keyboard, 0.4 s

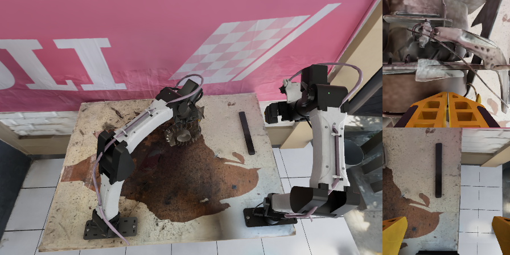R 315 597 453, -3 89 46, 100 -1 8, 94. L -27 724 543, 13 90 43, 96 -22 17, 0. Camera 917, -2 83 56, 100 2 0

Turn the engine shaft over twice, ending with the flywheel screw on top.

L> a40 r17 s5 k1 j3
